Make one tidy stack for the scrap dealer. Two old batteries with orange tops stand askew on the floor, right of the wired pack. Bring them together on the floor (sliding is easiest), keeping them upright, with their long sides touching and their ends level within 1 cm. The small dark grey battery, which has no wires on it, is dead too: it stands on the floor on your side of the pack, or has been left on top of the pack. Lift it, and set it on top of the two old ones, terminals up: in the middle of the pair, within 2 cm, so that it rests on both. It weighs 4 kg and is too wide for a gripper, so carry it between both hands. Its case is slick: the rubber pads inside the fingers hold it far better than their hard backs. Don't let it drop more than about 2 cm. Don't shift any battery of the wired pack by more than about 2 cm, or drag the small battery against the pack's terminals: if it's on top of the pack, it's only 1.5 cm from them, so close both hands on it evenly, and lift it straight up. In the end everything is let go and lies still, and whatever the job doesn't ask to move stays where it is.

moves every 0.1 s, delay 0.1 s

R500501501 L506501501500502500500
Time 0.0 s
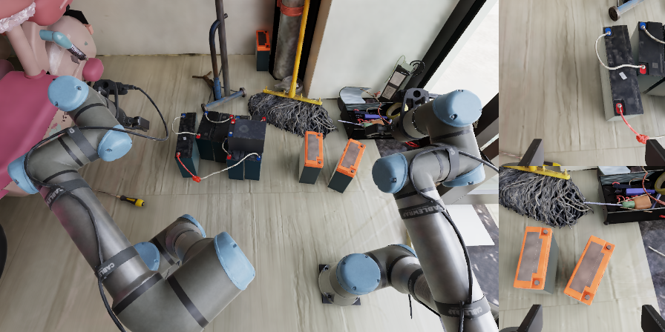C557 R609664386503587550600501494088 L408668396503588547600499496088

R501502501500499500500 L512501503500503500500
R502505503500496500500 L528503506499508501500
R503508504500494500500 L539505509499511502500
R504512506500492500500 L557507513498517502500
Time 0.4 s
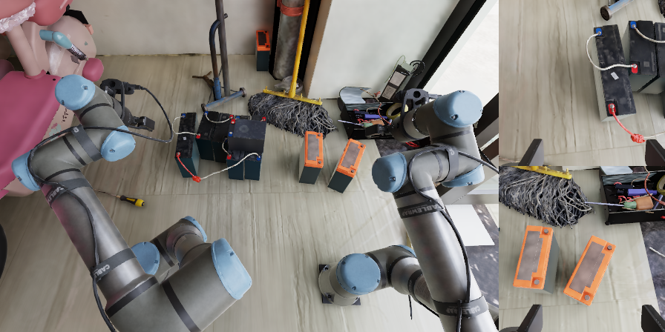C557 R610665387501587550600501496088 L414668397505588546599500489088

R505514507500492500500 L567508515498520502500
R507518509500489500500 L575508517498522502500
R508520510500488500500 L576508517499522503500
R510524511500485500500 L576508517498522503500
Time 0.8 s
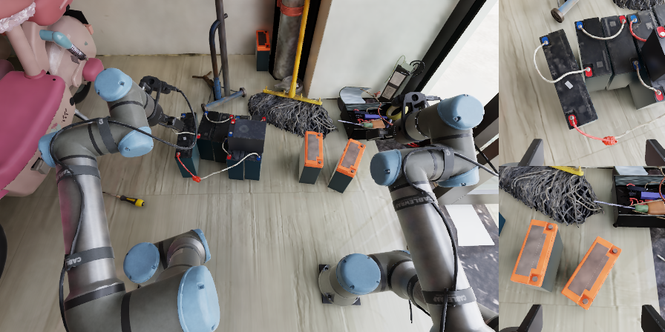C557 R612670389495587550600501509088 L439672403514590542594502465088

R510526512500483500500 L576508517498522503500
R512529514500481500500 L576508517498522502500
R512530515500481500500 L576508517498522502500
R512531515500481500500 L576509517498522502500
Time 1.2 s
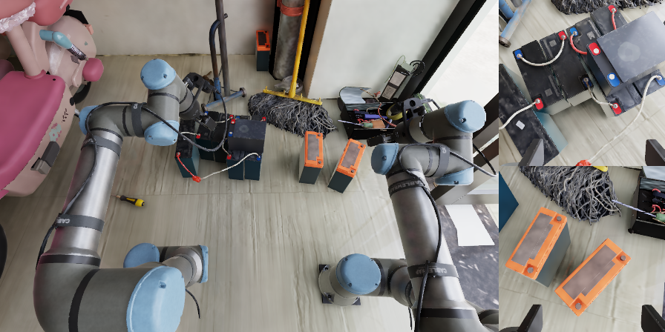C557 R615680394484587547595501530088 L467675409522591534580503440088

R512532514500480500500 L576508517498522503500
R512532514500480500500 L576509516499522503500
R513531514500480500500 L576508517499522503500
R512529514501481499500 L576509517498522502500
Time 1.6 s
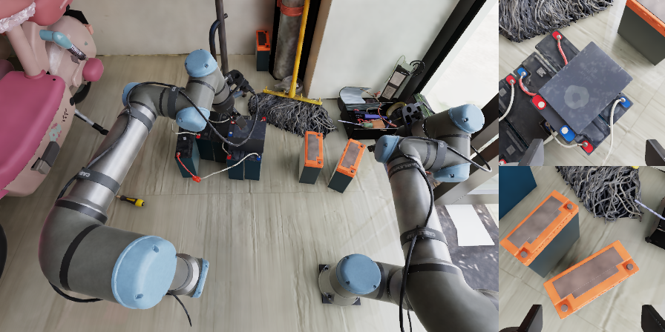C557 R620692399473587542585501553088 L495678415527593525560504420088

R512527514501482499500 L576508517498522502500
R510525513501483500500 L576509516498523503500
R510524513500484500500 L576509516498523503500
R509521511500486500500 L574516516498523503500
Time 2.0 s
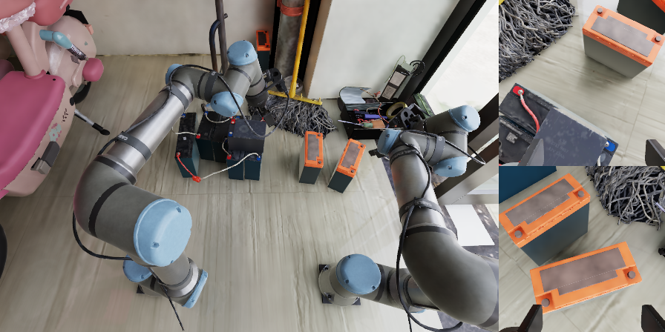C557 R624702404464587535570500571088 L523681421530594515534504406088

R508520510500487500500 L572523515497524502500
R507517508500489500500 L564538513498522503500
R507516507500490500500 L556549511498520502500
R506513506500492500500 L539555508499515502500
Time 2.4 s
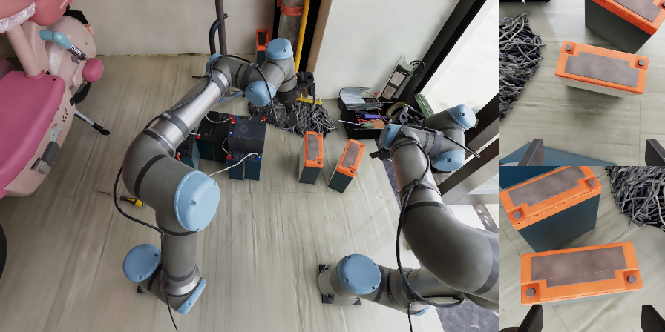C557 R626709407459587529557500582088 L549691427529596503506502400088

R505511506500492500500 L529553506499513501500
R504508505500494500500 L518544504499509501500
R504507504500495500500 L514539502499507501500
R503505503 L509525502499504501500
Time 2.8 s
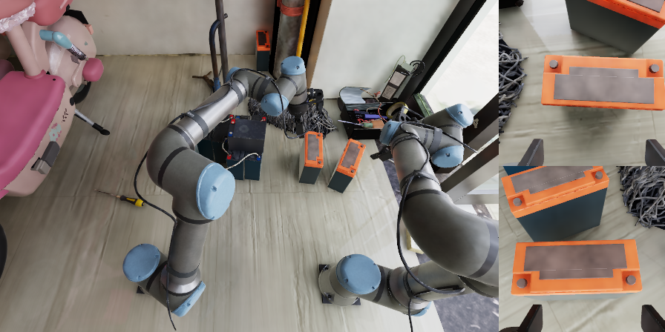C557 R628713409457587525550500587088 L559709429528596498491500400088

R501503502500498500500 L506518501500503500500
L503507501
L501504500
L501500500
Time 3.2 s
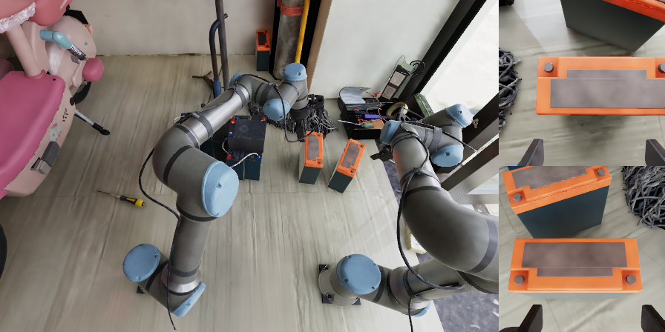C557 R628715409456587524548500588088 L561715429528596497487500401088

hold
R500505501 L501504500
R500511501 L501508499
R500526501 L501519499
R499536501 L501527500
R499551501 L501538500499500501500
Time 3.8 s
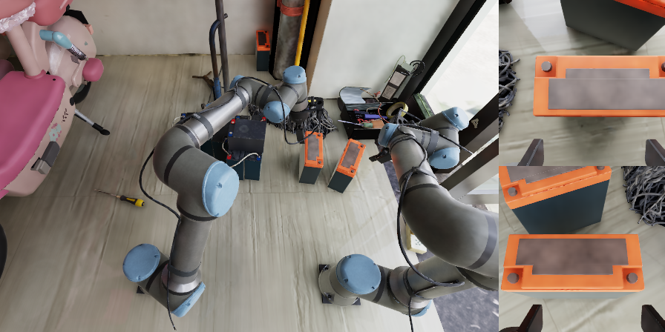C557 R629720410456587524548500588088 L561719429528596497487500401088

R499559501 L501543500
R498560501 L502543499
R497554501 L503539499
R496542502 L505531499
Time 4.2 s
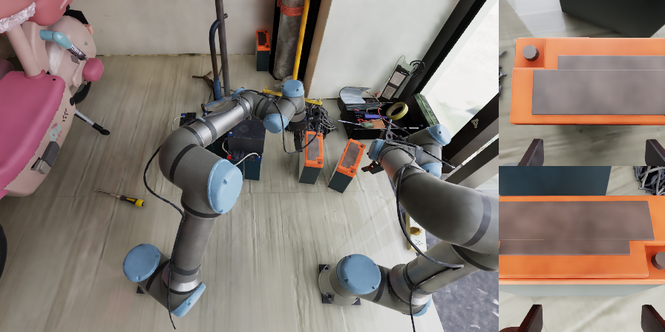C557 R628740410456587524548500588088 L561733429527596496487499401088

R495535502 L505526499
R495522502 L504517499
R496516501 L503511499
R498506501 L502505500
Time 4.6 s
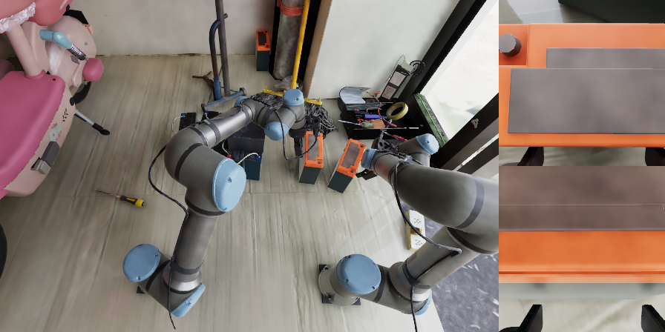C557 R627752411456587524548500588088 L563742429527596496487499401088

R499503500 L501503500
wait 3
R497501501 L503500500
R493500502 L506499500501501499500
R492499504501497500500 L507498500501502499500
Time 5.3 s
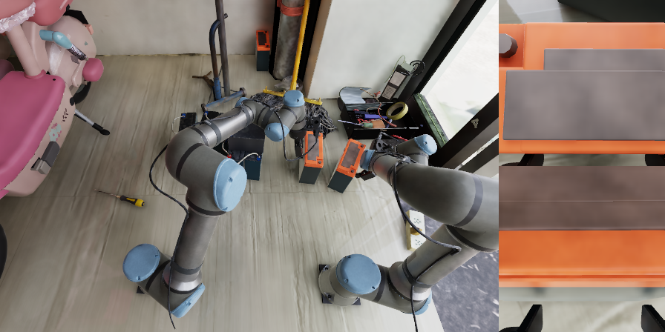C557 R626753412456587524548500588088 L564743429527596496487499401088

R494498505501495500500 L506498501501503499500
R495497506501493500500 L507497500500504500500
R493498508500493500500 L508498500500505500500
R492499508500492500500 L508499500500505500500
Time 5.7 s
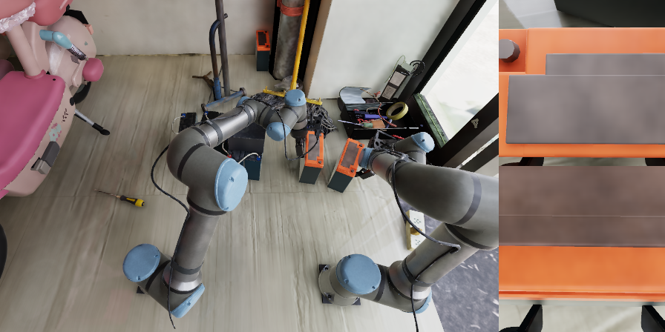C557 R624753413455587521542500591088 L565742430527596496484500401088

R491499508500492500500 L509499499500505499500
R490499508500491501500 L509499499499505499500
R490498508500491501500 L510498499499506499500
R489498508500492501500 L510498499500505500500
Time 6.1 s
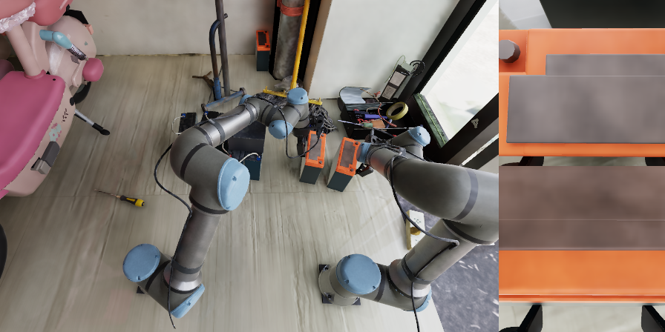C557 R621752416453587516533500594088 L567742430527596494478500402088

R489497507501493500500 L510498498500505500500
R488498506500496500500 L509498497
R489498505 L509498496
R489499504 L509498495
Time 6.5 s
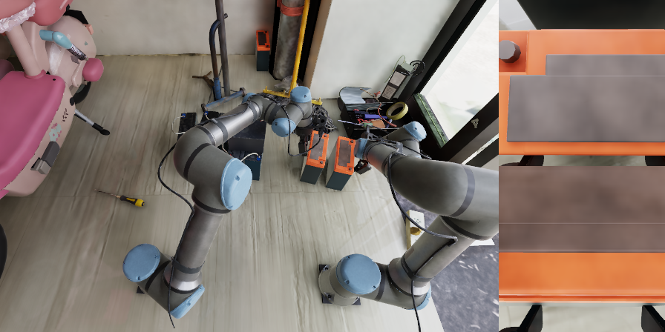C557 R618752418452587513526500597088 L570741430526596493473500404088

R489498503 L509499495
R489498503 L508499496
R490498503 L508499496
R491498503 L507499496
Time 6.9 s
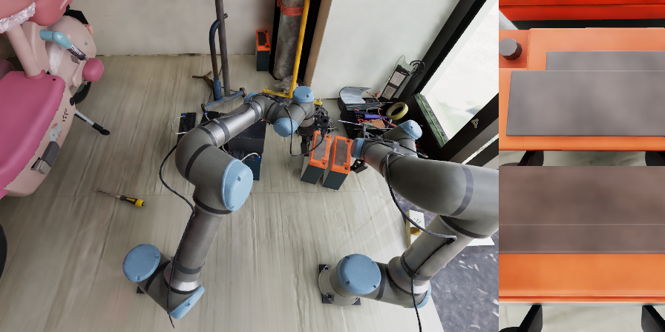C557 R614751419452587513526500597088 L572741430526596493473500404088

R491498503 L507499496
R491497502 L506499497
R492497502 L506499497
R493497502 L507498496
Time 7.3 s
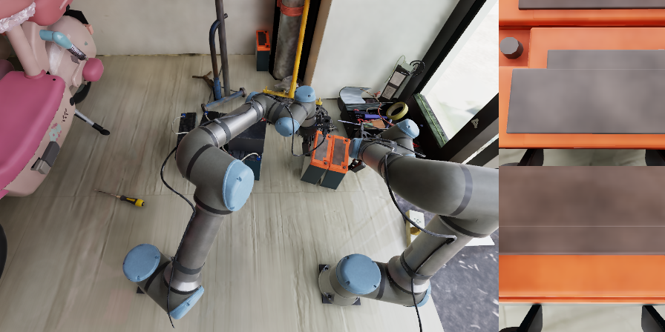C557 R612751419453587513526500596088 L573740430525596493473500404088

R493497502 L507497496
R500494500 L507492497
R500500500 L500500500500500500500
R500500500 L500500500500500500500
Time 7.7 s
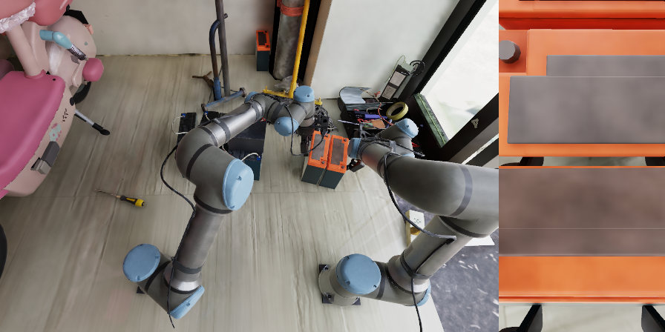C557 R611750419452587513526500597088 L571741430524597492474499404088

R499502501 L493504502
L495502500
hold
L500498501
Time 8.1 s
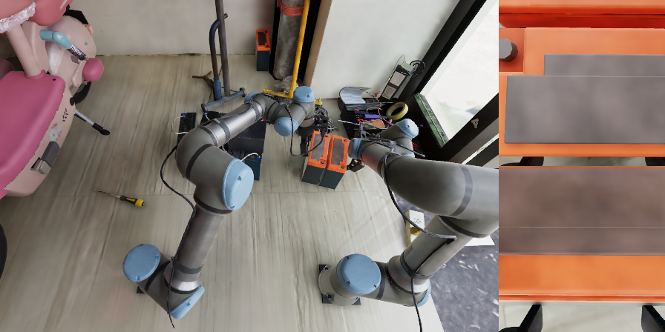C557 R611751419452587513526500597088 L570742430523597492474498403088

L500498501
R501495499 L498494501
R504490499 L496492501
R508477498 L493483502
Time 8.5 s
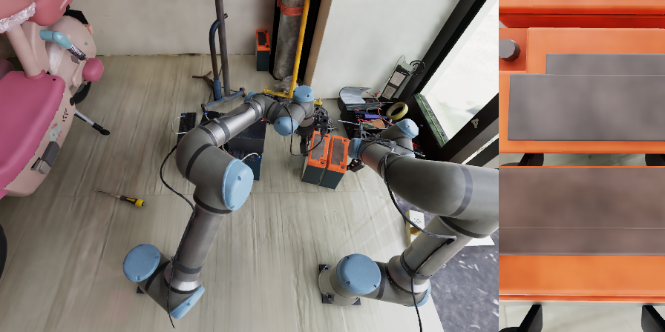C557 R611750419452587512526500597088 L570741430524597492474499403088

R511468498 L491476503
R508454498 L492464504
R506446500 L494459503
R503443500 L496458502
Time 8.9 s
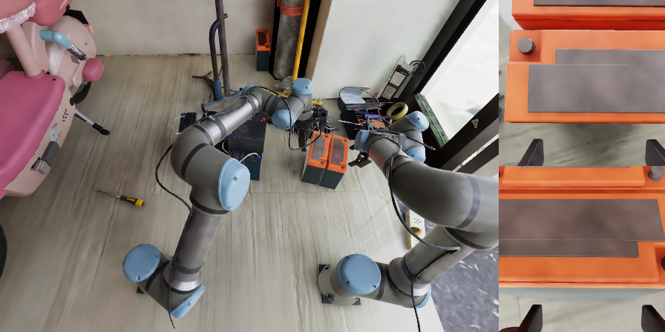C557 R614738418452587512526501597088 L567732431524597492474499403088

R503447500 L497460501
R501457500 L498467500
R502464500 L499473500
R501476500 L499482500
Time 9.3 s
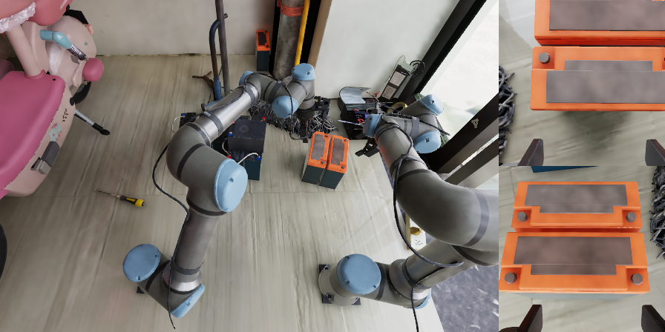C557 R615720418452587512526500597088 L566718431524597492474499403088

R501484500 L500487501
R500493500 L500494500
R500496500 L500497500
hold
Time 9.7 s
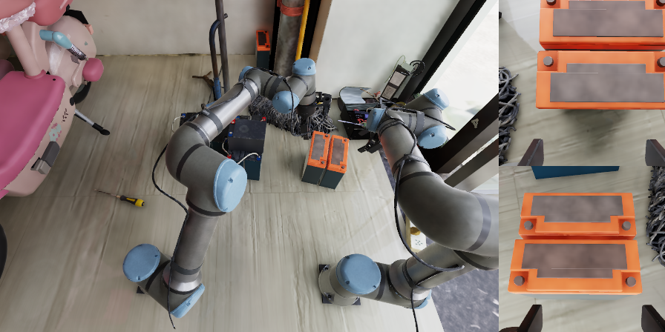C557 R615715418452587513526500597088 L566714432524597492474499403088

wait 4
R500505500
R500511499
R499526497
R498538495
R497553493
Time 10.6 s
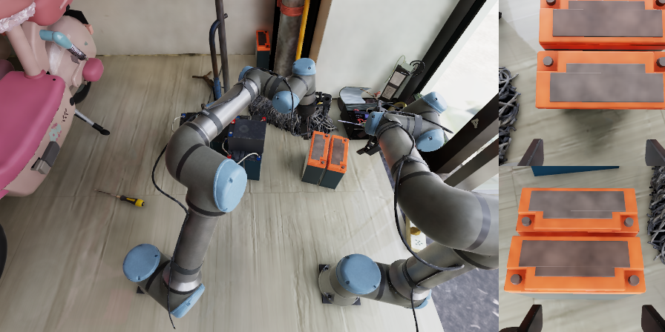C557 R615719418452587513526500597088 L566714432524597492474499403088

R497561491
R496561491499501500500
R496555493
R494544496
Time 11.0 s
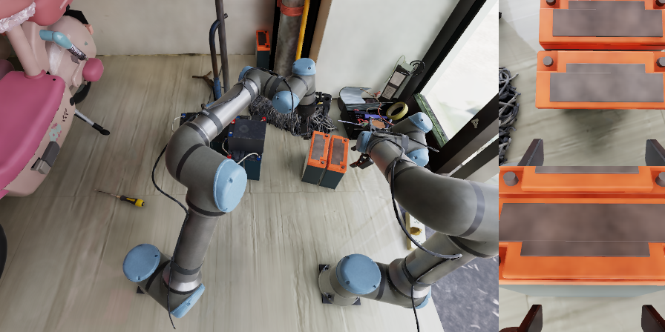C557 R614740415452587513526500596088 L566714432524597492474499403088

R493537498
R494524499
R496517500
R498508500
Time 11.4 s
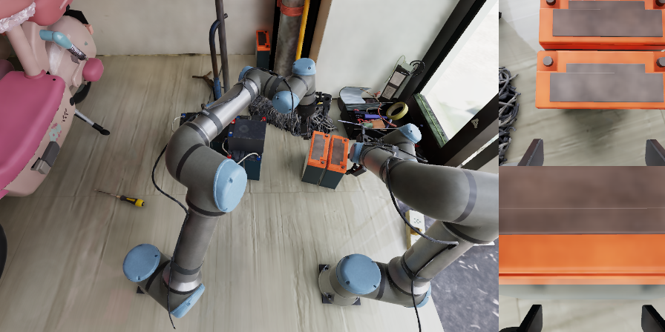C557 R612751414452587513527500596088 L566714432524597492474499403088

R498505499
R499502499
R499502499
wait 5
R497502500
R494502500
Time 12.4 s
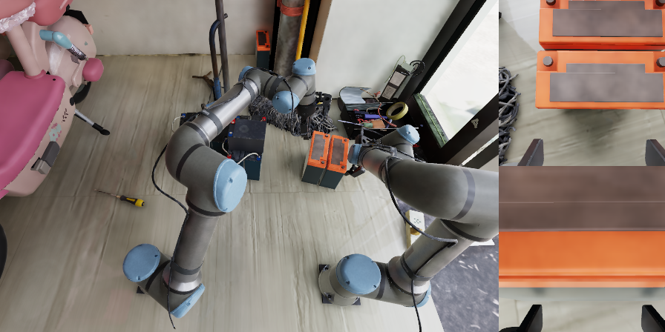C557 R611753414452587513527500596088 L566714432524597492474499403088

R493500500
R494498501
R495497502
R493497502
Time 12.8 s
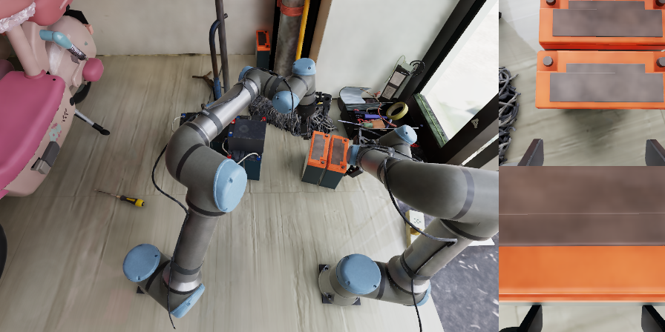C557 R610754414452587513527501596088 L566714432524597492474499403088

R494497502
R494497502
R496497502
R496497502
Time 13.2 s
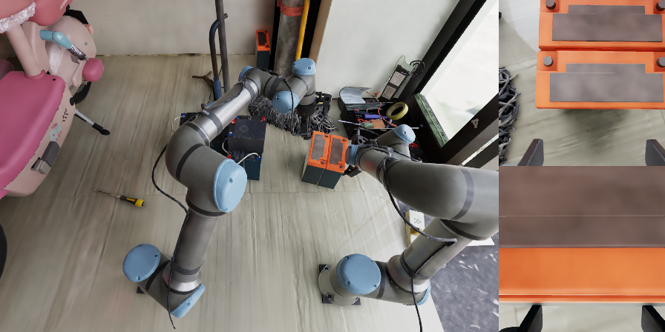C557 R608753415452587513527501596088 L566714432524597492474499403088

R497496501
R497495501
R501492500
R505489499
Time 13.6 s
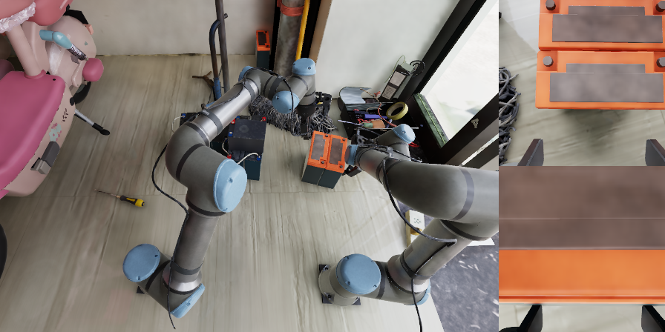C557 R608753415453587513527501596088 L566714432524597492474499403088

R508477499
R509467498
R507450499
R505441499
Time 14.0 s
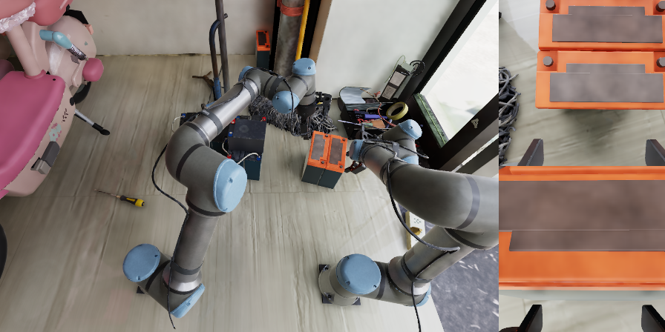C557 R610744414452587512527501596088 L566714432524597492474499403088

R503435500
R502435500
R501444500
R501454500
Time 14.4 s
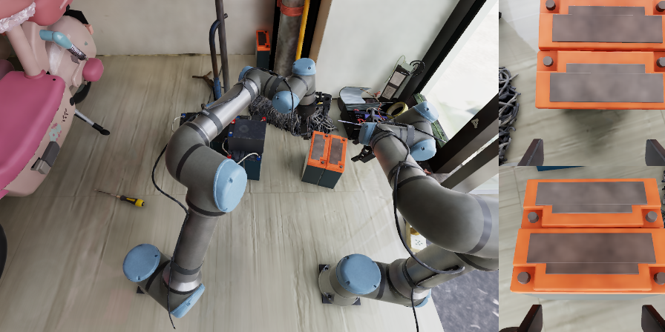C557 R611722414452587513527501596088 L566714432524597492474499403088

R501475500
R501488500
R500497500
R500496500
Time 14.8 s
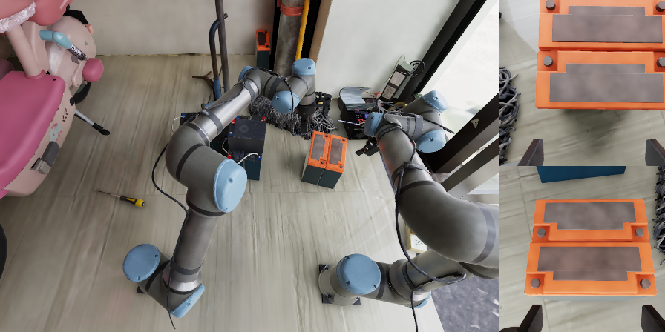C557 R611713414452587513527501596088 L566714432524597492474499403088

R500500500
R500500500
hold
hold
hold
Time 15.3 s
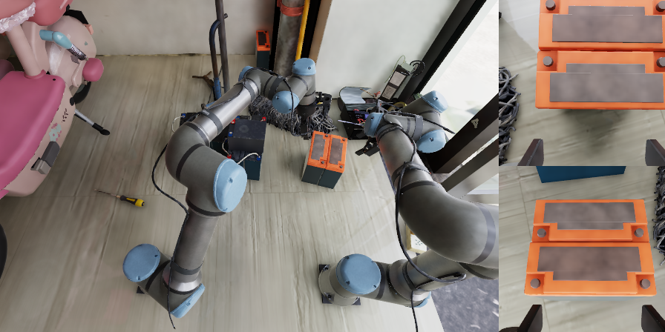C557 R611713414452587513527500596088 L566714432524597492474499403088

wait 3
R497494501500498499460 L497495500500498500460
R494488502500495499460 L494489499500496500460
R484473505501488497460 L486474498500489499460
R478462506501484496461 L480464496500485499462
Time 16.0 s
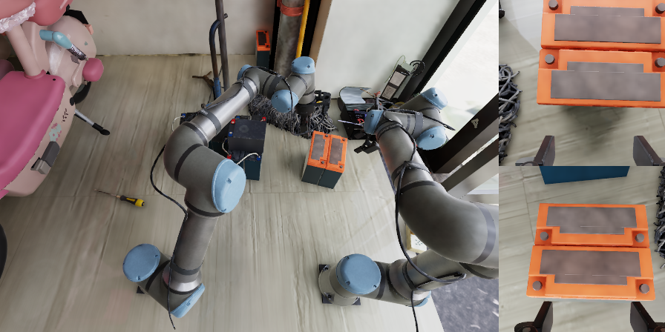C557 R610710414452587511523500597065 L564711431524597493478499403063

R465450510502477494476 L469451495501478499477
R459446512502474493486 L462446493501475499488
R445456517502473493500 L448453491501474499500
R438469519501477493500 L440464489501476498500
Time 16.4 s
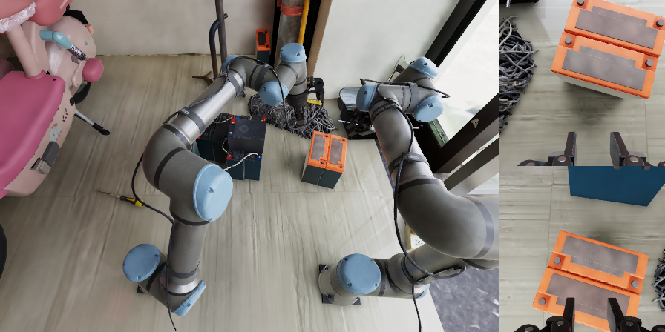C557 R597692418457590500494497600033 L553694429526596501505500400033

R430486521501480495500 L432481488501479499500
R428493522501481495500 L430490487501480499500
R427499522501482495500 L428497487500481499500
R427498522501482495500 L428497487501481498500
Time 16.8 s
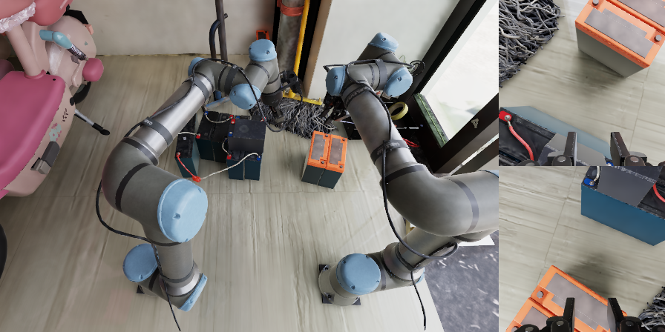C557 R572686426465593491468497595033 L528687424526596509532500405033

R428499522501482495500 L428496487501482499500
R428499522501482495500 L429497486501482499500
R432499521501483496500 L434497488500483499500
R437499519501484496500 L439498489500484499500
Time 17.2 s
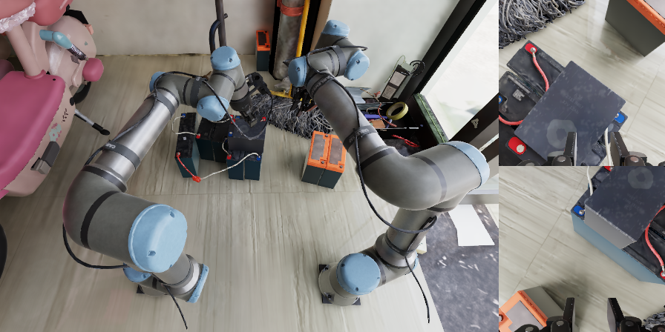C557 R545685434474595485447499585033 L501686419525596516553500415033

R449500515501487497500 L452498492500488499500
R458500512501490497500 L460499492500490499500
R473501508500493498500 L475499495500494500500
R482501506500495498500 L483500496500495500500
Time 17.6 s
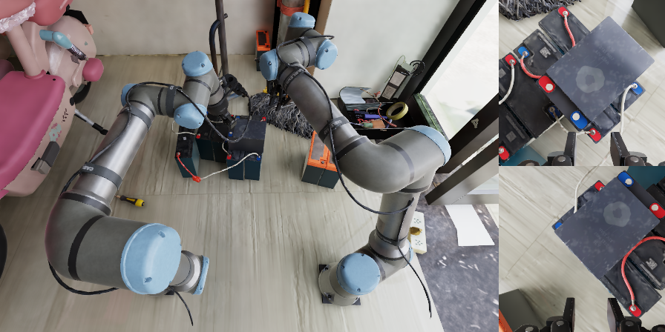C557 R527685439480596483435500576033 L484685416523595520566500425033

R493501503 L493500499
R497501501 L496500500
hold
hold
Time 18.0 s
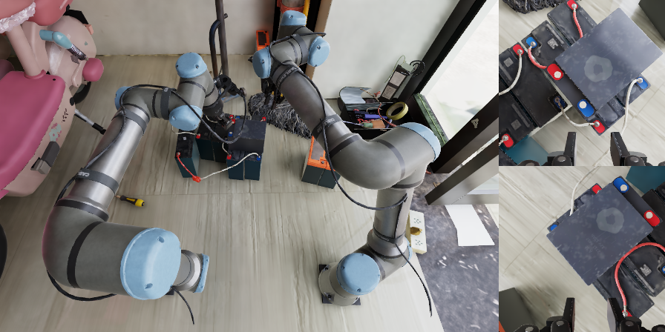C557 R524685440482597482432501573033 L481685415522595521568500427033

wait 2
R499507500 L501507501
R499513500501501500500 L501512502500501500500
R499529501502502499500 L501528503500502500500
R499539501503503498500 L501539505500503500500
R498548499502502498500 L501549505
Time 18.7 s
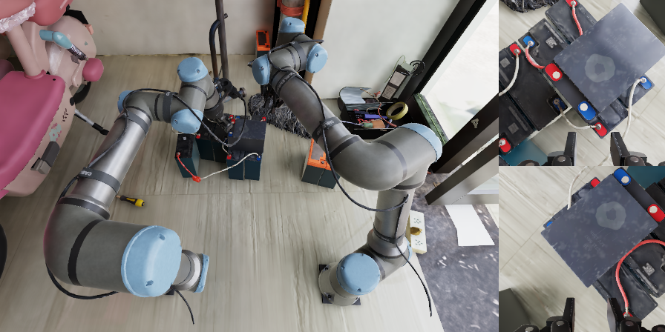C557 R524692441482597484433500574033 L481691416523595520567500426033

R497548498502501498500 L502549505
R497543497 L503543503
R497537497 L503537502
R497526497 L503525502
